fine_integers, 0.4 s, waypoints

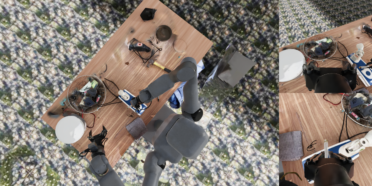R 366 15 126, 17 38 -91, 92 -40 0, 12. L 448 281 368, 56 -31 -77, -47 -88 0, 86. Camera 294 2 1487, 6 -8 -99, -79 -62 0
36603,1472,12627,-23913,-15660,-5260,1246,44762,28116,36770,27190,-6835,9834,8627

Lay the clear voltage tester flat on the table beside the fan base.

36681,4316,11032,-24618,-14707,-5434,0,44757,28136,36761,27192,-6829,9834,8702
